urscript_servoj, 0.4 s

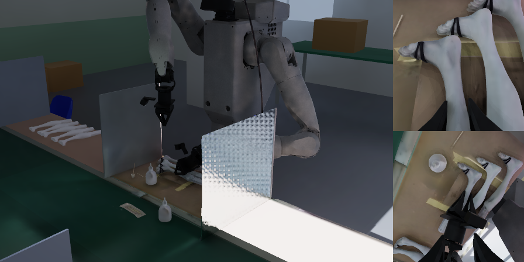R joints 39 -177 -26 120 109 13 -31, 423 -63 269, -3 -6 -100, -87 -49 5, 29. L joints 2 32 -41 -108 -9 23 51, 367 -42 20, 3 -75 -66, -100 1 -6, 22. Camera 1650 1199 868, -71 -62 -34, -66 75 0
servoj([0.6839, -3.0844, -0.4504, 2.0934, 1.9063, 0.2328, -0.5443]) # right
rq_move(172) # right
servoj([0.0362, 0.5590, -0.7116, -1.8826, -0.1602, 0.4056, 0.8947]) # left
rq_move(194) # left

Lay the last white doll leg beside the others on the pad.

rq_move(170) # right
servoj([0.0332, 0.5495, -0.7115, -1.8659, -0.1630, 0.3842, 0.8813]) # left
rq_move(151) # left
